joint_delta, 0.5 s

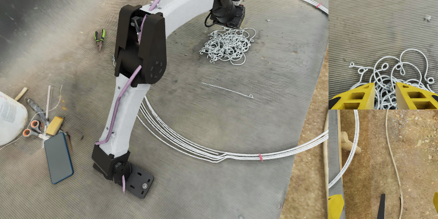R joints -13 77 96 -83 -6 -11, 276 -336 306, 46 0 -89, -1 -100 0, 94. L joints -11 142 126 -39 -1 -3, 607 181 69, 56 -8 -82, -13 -99 1, 21. Camera 53 14 568, 29 40 -87, 47 -85 -24

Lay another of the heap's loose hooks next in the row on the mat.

L489529506520486485499
